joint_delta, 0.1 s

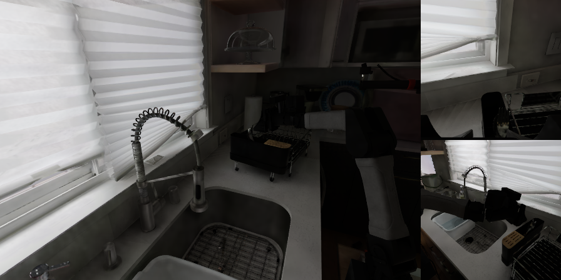R joints -51 117 101 4 -30 -6, 442 -416 259, 92 -35 -17, -35 -94 1, 46. Camera 239 524 565, 40 -84 -36, -90 -42 -2

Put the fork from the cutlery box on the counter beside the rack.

R490538526512487513501
